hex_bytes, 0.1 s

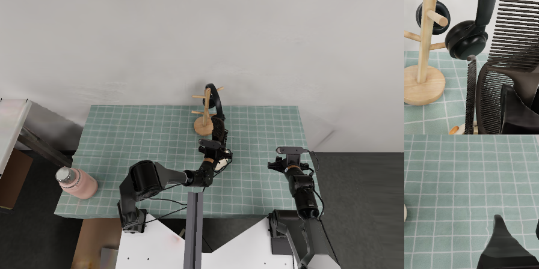R 330 856 342, 7 73 68, 100 -6 -5, 33. L 89 905 443, 37 32 87, 93 -20 -32, 19. Camera 1099, 1 88 47, 100 -1 0

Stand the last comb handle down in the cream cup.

800800800800800800A8D76280D815800800800F07
